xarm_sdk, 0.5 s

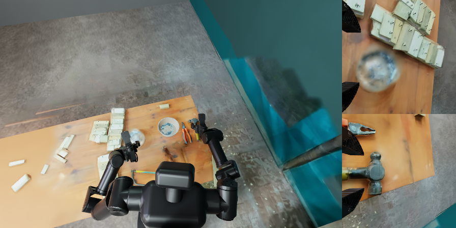R 650 -188 76, 68 10 -72, 14 -99 0, 58. L 402 309 179, 55 24 -80, 40 -92 0, 85. Camera -129 28 1473, 53 0 -85, 3 -100 2
right.set_servo_cartesian([650.0, -188.3, 76.0, 179.9, -43.8, 8.1])
right.set_gripper_position(465)
left.set_servo_cartesian([402.5, 309.0, 178.9, 179.9, -36.7, 23.8])
left.set_gripper_position(686)

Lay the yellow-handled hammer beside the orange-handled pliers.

right.set_servo_cartesian([619.6, -193.0, 102.4, 180.1, -44.1, 8.1])
right.set_gripper_position(469)
left.set_servo_cartesian([402.5, 308.9, 178.7, 180.0, -36.7, 23.8])
left.set_gripper_position(689)
